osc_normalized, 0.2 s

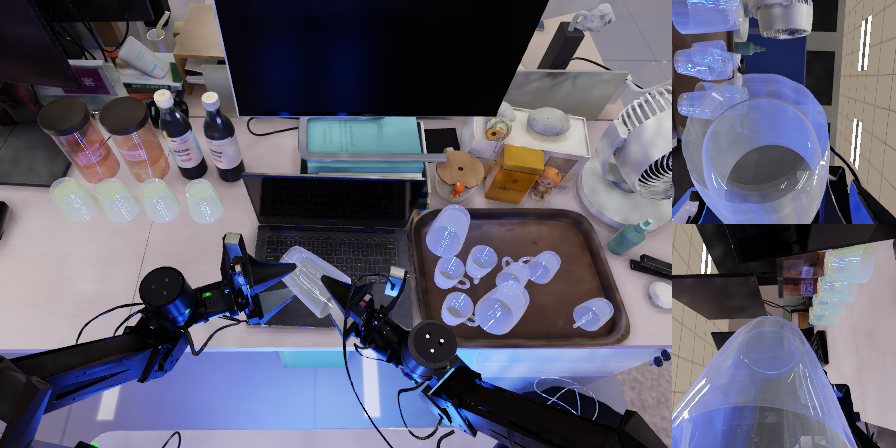R 262 -35 185, 65 76 -2, -2 -1 -100, 74. L 282 25 184, 29 -96 -1, 3 0 100, 85. Camera -4 -29 847, 51 -3 -86, -1 -100 2

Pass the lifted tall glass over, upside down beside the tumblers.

[0.000, 0.000, 0.000, 0.000, 0.000, 0.000, 0.24, 0.031, -0.103, -0.001, 0.000, 0.000, 0.000, -0.95]
